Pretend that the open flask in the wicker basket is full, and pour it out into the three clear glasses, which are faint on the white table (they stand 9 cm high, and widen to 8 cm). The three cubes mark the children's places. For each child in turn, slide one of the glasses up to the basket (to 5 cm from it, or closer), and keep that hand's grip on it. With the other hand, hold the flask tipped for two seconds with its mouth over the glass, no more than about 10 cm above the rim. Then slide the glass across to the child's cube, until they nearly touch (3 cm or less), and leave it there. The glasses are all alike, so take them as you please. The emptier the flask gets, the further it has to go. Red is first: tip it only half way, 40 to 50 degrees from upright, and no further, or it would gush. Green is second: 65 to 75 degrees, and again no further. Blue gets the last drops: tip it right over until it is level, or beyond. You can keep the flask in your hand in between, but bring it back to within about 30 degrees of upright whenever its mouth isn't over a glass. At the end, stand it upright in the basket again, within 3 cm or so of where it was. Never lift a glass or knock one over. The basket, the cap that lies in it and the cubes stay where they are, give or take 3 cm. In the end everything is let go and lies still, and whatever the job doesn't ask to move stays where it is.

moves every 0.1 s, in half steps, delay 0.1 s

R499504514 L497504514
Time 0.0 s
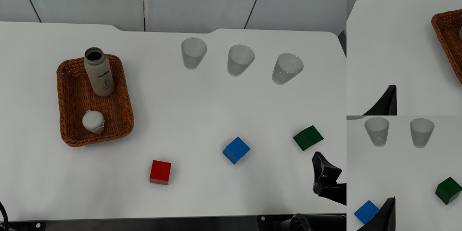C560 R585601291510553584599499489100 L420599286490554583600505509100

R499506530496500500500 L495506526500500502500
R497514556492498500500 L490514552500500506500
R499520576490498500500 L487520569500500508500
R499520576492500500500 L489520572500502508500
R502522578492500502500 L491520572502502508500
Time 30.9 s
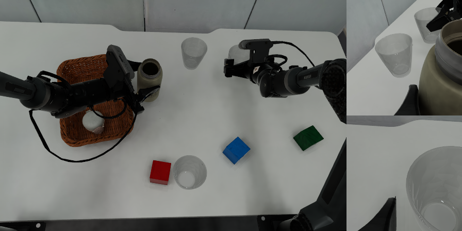C560 R565654391488556582599500515099 L496633355578530555552518416066

R497518512
R498516510
R497516512
R499516512
R500514508
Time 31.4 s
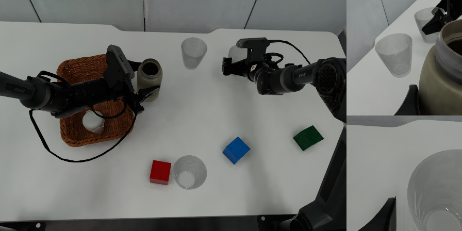C560 R565657394488556582599500515099 L496633355578530555552518416066

R500510502
R500508500
R500508498500500502460
R500508498500502502460
R500506498500500500460
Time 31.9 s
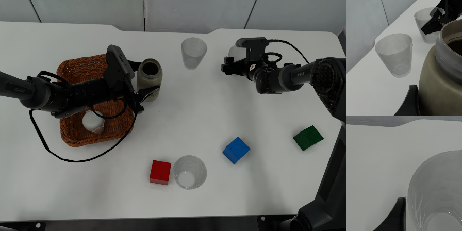C560 R565657395488556582599500515082 L496633355578530555552518416066

R500506498500500500460
R500506498500500500460
R500506498500500500460
R500506498
R500504498
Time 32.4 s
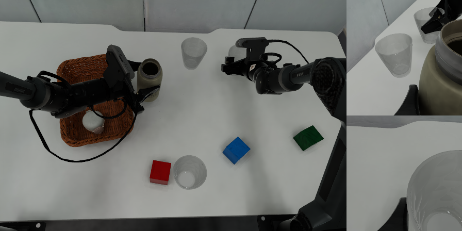C560 R565657395488556582599500515080 L496633355578530555552518416066

R500506496
R500506496
R500504496
R500504496
R500504496
R500504496
R500504498
R500504498
R500504498
R500504498
R500504498
R500504498
hold
R500504498
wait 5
R492502490498498500490
R483502483498496500490
R464500462498490500490
R444498445498484500490
R433498435498480500490
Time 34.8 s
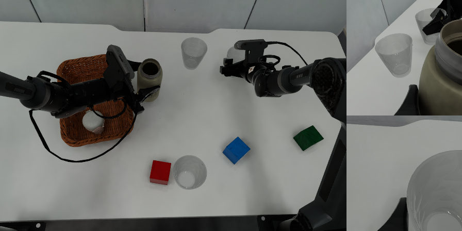C560 R562657392486555582599500517080 L496633355578530555552518416066

R427500433498478500490
R444498449498482500490
R444498449498482500490
R441498443498480498490
R448498452500482498490
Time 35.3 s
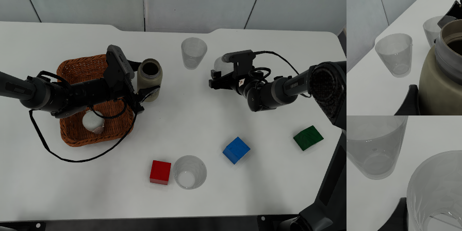C560 R551657381476556580596501528080 L496633355578530555552518416066

R444498447500480498490
R441498443500476498490
R448498452498480498490
R444498447498478498490
R439498443500476498490
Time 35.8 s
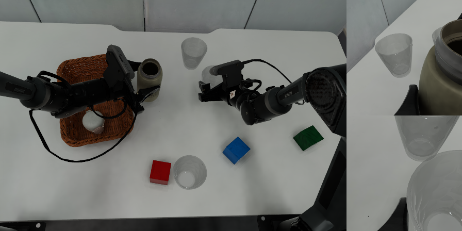C560 R541657371467556576592501539080 L496633355578530555552518416066

R448498450500478498490
R444498447500476498490
R441498443500474498490
R448498450500478498490
R442498447500476498490
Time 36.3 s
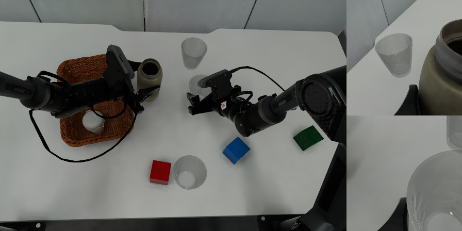C560 R530657361457556571586501551080 L496633355578530555552518416066

R439500441500474498490
R446500449500476498490
R442498447500474498490
R439500443500472498490
R448500452500476498490
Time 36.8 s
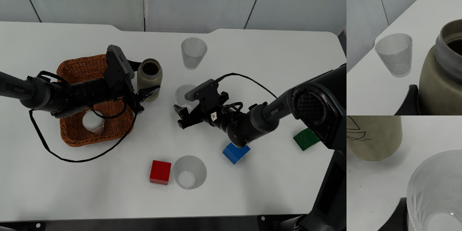C560 R520657352448556565578501562080 L496633355578530555552518416066

R444498449500474498490
R438498445500472498490
R446500453500476498490
R442498451500474498490
R436498449500474498490
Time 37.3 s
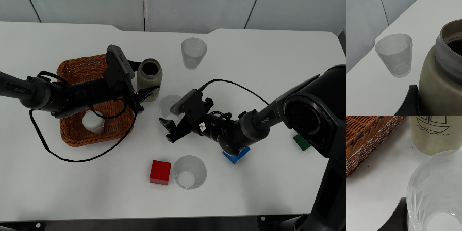C560 R509657342438556556568501574080 L496633355578530555552518416066

R448498460500478498490
R455498468500482498490 L500502496504504502490
R463498476500484498490 L502504492508506504490
R473498483502488498490 L503506482518512509490
R482498489502492498490 L505510470525520515490
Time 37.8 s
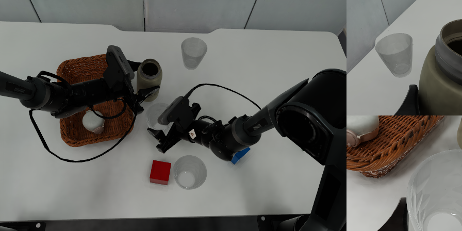C560 R501657335433556548559501581080 L496634355578530555551520416066

R488498495502494498490 L508514462531524521490
R492500498 L510518458533524526490
R492498498 L510518464533524528490
R492498498 L509516468533522530490
R492498498 L509514474535520532490
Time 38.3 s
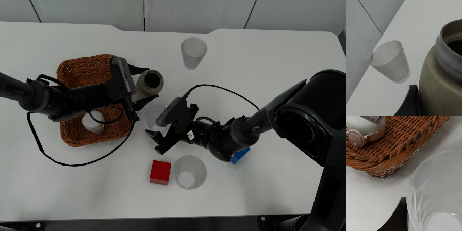C560 R500657335432556547558501582080 L496635351581530550535545418066

R496500498 L509514478535520534490
L507508486536518534490
L504502492537516532490
L502494496541514530490
L502488500543514528490
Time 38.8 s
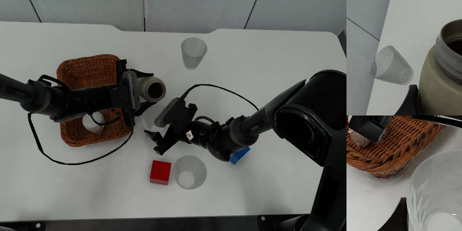C560 R499657334432556547557500582080 L497638349580535548513569428066

L502482502545512526490
L500480504545510522490
L498482502541510520490
L498484500535508518490
L500486496526508511490
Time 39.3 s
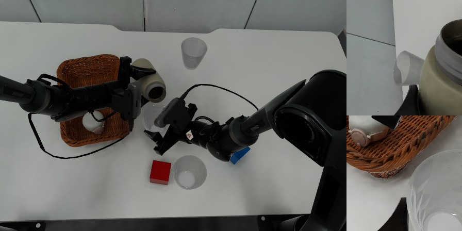C560 R499657334432556547556500583080 L497636351579533552495588452066

L502488494520506507490
L502490492512504503490
L502492492506502500490
L502494492
L502494492
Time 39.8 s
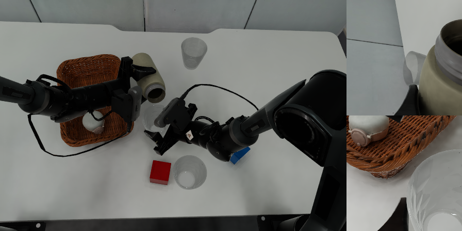C560 R499657334432556547556500583080 L496635351579531553490592461066

L502494492
L504494494
L504496496
L502498498
hold
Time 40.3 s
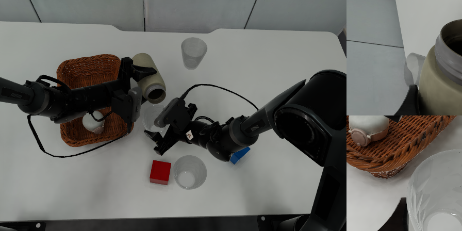C560 R499657334432556547556500583080 L497634350579530553490592462066

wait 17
L500500498496500500490
L500502498492498498490
L502508496480496493490
L502512492472494491490
L504518490464492488490
L504520490461492486490
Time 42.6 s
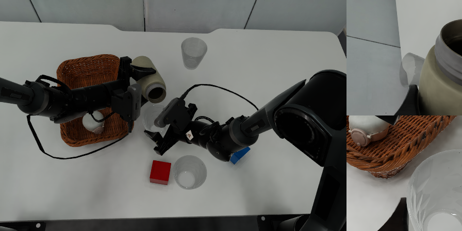C560 R499657334432556547556500583080 L497635350579532552496588453066

L506518490459492484490
L506516490459492482490
L504514492459492480490
L502512494461492476490
L500510498463490474490
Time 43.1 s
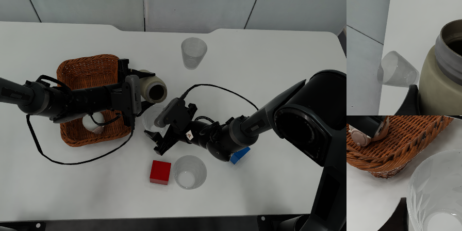C560 R499657334432556547556500583080 L498636347580535548510572431066

L498504500465488472490
L496502506465486472490
L494502510463486472490
R510498504500502500490 L491502516463484472490
R522498507498504500490 L489500524463480472490
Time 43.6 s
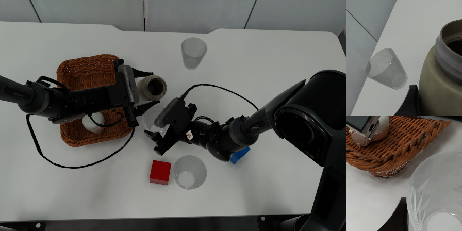C560 R499657334432556547556500583080 L498635347582531548528550418066

R547498514498510500490 L491494530465480474490
R569496519500516500490 L490490538465478474490
R585494528500524502490 L490490538469478479490
R593494530500526502490 L490494538471480483490
R571494525500520502490 L493500528478486489490
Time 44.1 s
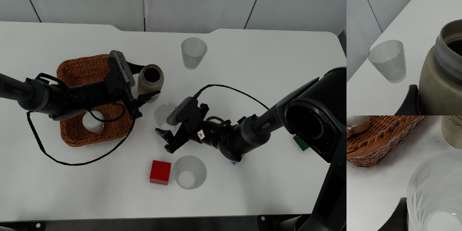C560 R508657336435557551562500579080 L497633352581528552546525415066

R571496525500520500490 L493504520488490495490
R577496526502522500490 L493506514494494500490
R565494521502520502490 L494506510
R571492523502522502490 L496506510
R579494524502524502490 L496504510
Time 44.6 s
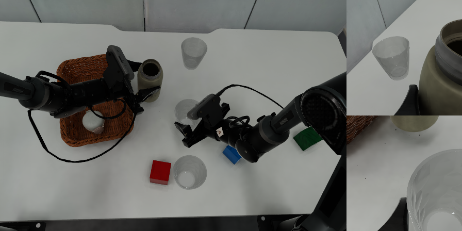C560 R522657340442557558571500570080 L496633354579529553550518415066

R567492521502520502490 L496504508
R571492521502522502490 L498504504
R577492522502524502490 L498504502
R565492519502520502490
R571492519502522502490
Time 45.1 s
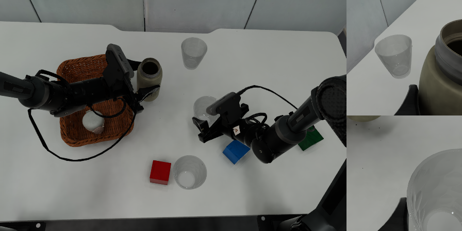C560 R536657344450557565580500560080 L496633355579530554551518416066

R579492520502526502490
R567492517502522502490
R571492517504524502490
R579492518504526502490
R565492517504522502490
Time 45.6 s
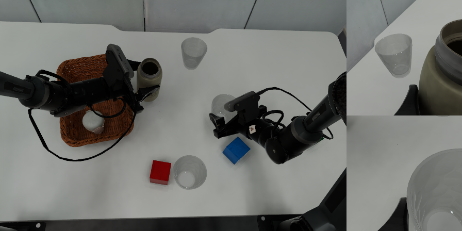C560 R549657346460557571587500549080 L496633355579530554551518416066

R569492517504524502490
R579492516504526502490
R567492515504524502490
R573492513504526502490
R579492514504528502490
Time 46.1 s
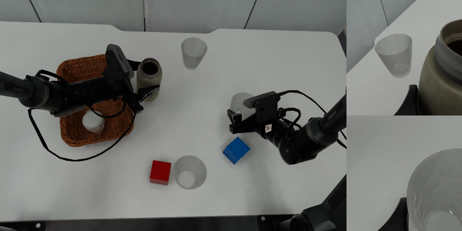C560 R563658348471557576593500536080 L496633355579530554551518416066

R569492513504524502490
R574492511504524502490
R580492512504526502490
R568492509502524502490
R574494509502526502490
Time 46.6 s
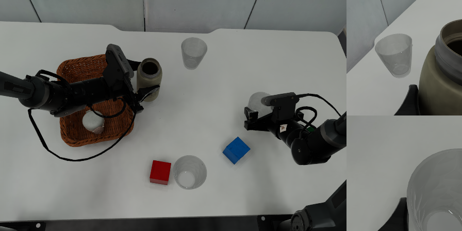C560 R576658349482557580598500522080 L496633355579530554551518416066

R584494510502528502490
R574494509502524502490
R578494510502524502490
R584492508504526502490
R572492507504524500490
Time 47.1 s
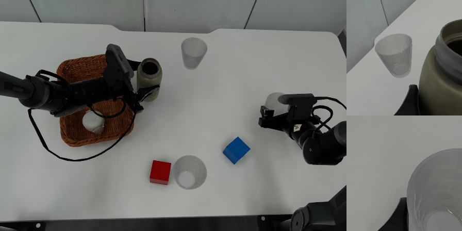C560 R590658350494558581600500508080 L496633355579530554551518416066

R568492507504524500490
R566492509504522502490
R570492507504522502490
R562492507504520502490
R550492506504516500490
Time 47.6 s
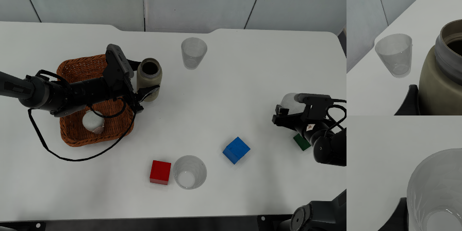C560 R601658350504558582600500496080 L496633355579530554551518416066

R542492506504514500490
R538492506504512502490
R538492506504512502490
R536492506504512500490
R534492506504512500490
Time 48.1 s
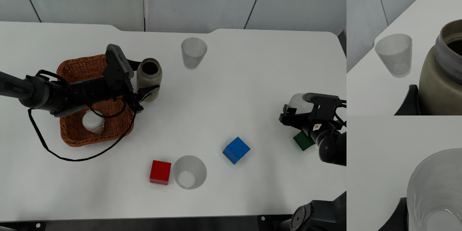C560 R606658350508558581600500491080 L496633355579530554551518416066

R534492506504512500490
R532492505504510502490
R526492505504510502490
R522492505504508500490
R516492505504508500490
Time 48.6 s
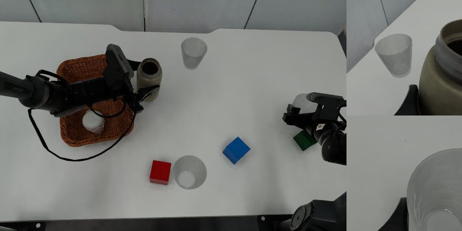C560 R609658350510558581599500488080 L496633355579530554551518416066

R516492505504506500490
R516492505504506502490
R516492505504506500490
R510492504
R506494504
R504494504
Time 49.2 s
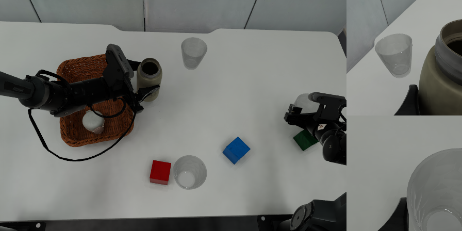C560 R611658350511558581599500486080 L496633355579530554551518416066

R504494506
R502494504
R502494504
R500494504
R500494504
R500496504
R500496504
R500496504
R500496504
R500496504
R500496502
R500496502
R500496502
R500496502
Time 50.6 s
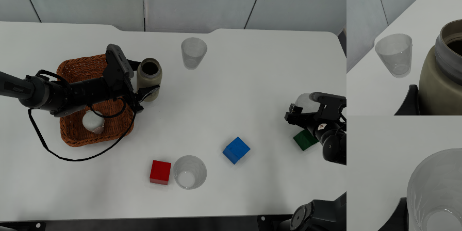C560 R611658350512557581599500485080 L496633355579530554551518416066

hold
R500498502500500500521
R500498502500500500521
R500498502500500500517
R498502498
R498504496
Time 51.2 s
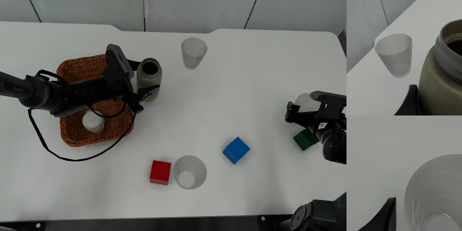C560 R611657351512556582599500485099 L496633355579530554551518416066

R498504496
R498504496
R497492486
R497482476
R488460449498502500500
R483446425
R457448442498496500500
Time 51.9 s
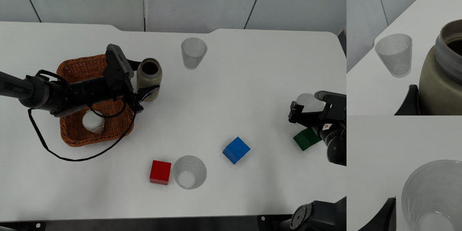C560 R611651346514555582599500483099 L496633355579530554551518416066

R435458471498488500500
R428468491498484498500
R427482513496482500500
R429492529496482502500
R428496541496480502500
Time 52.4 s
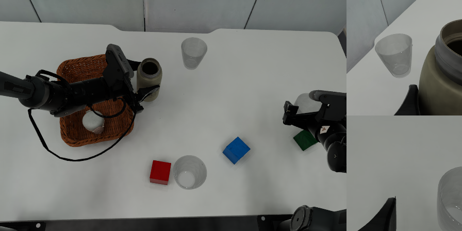C560 R599642343507555583600498492099 L496633355579530554551518416066

R452496532500486500500
R452498534500486500500
R442502539498484500500
R430504549498480500500
R450508534496486500500
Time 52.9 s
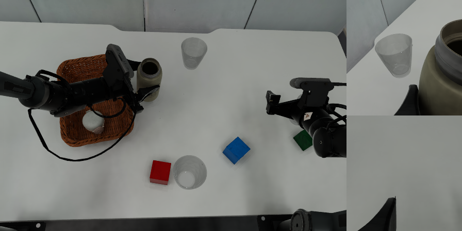C560 R586639351497554584600500504099 L496633355579530554551518416066

R450512532496486500500
R442514537496484500500
R430514545496482498500
R448512532496486498500
R449514530496488498500
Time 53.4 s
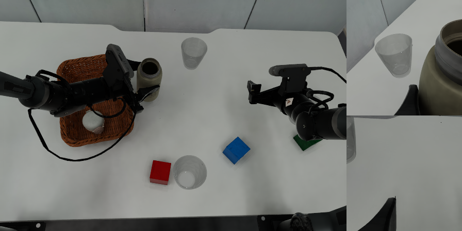C560 R574639360487553584599500515099 L496633355579530554551518416066

R440516533494486498500
R426518541496482498500
R447516528496486498500
R447516526496488498500
R439518529496488500500
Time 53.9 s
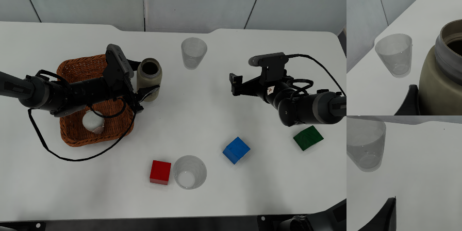C560 R562640367480554582597500524099 L496633355579530554551518416066

R424520537496484498500
R445518526496488498500
R445518526496488498500
R443518527496488498500
R437520529498488498500
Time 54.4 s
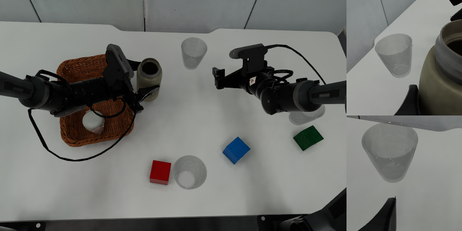C560 R550642374473554580595501532099 L496633355579530554551518416066

R443518523498488498500
R453518520498490498500
R463516516496492498500
R469516513496494498500
R474516509496494498500
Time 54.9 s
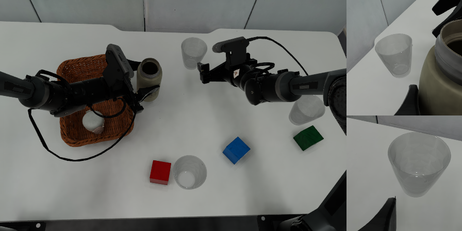C560 R540643379468554578593501538099 L496633355579530554551518416066

R478516507498494498500
R480514507
R480514507498496496500
R480514505498494496500
R482514505498496496500
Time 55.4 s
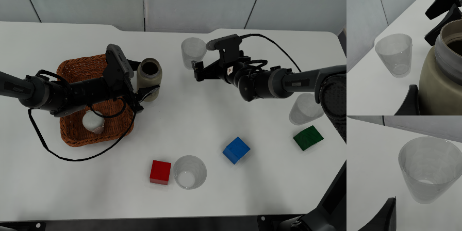C560 R536643381466554577592501540099 L496633355579530554551518416066

R488514501
R492512500
R496512498
R496512498
R496512498
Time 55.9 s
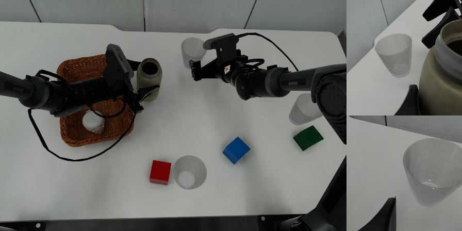C560 R535643382466554577592501540099 L496633355579530554551518416066

R496512498
R498510500
R498506500
hold
hold
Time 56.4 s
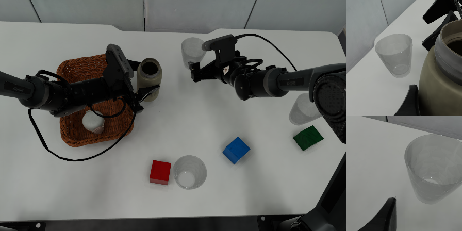C560 R534645381466555576591500541099 L496633355579530554551518416066

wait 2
R498504508
R493510514
R487522529
R480532543
R478538551
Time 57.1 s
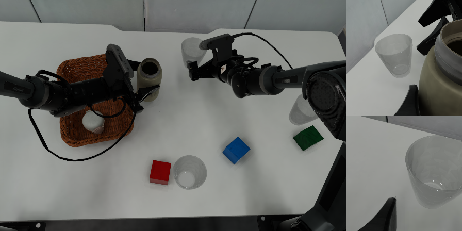C560 R533647385466555576591500541099 L496633355579530554551518416066

R478536549
R482530543
R487522531
R489516524
R491514520
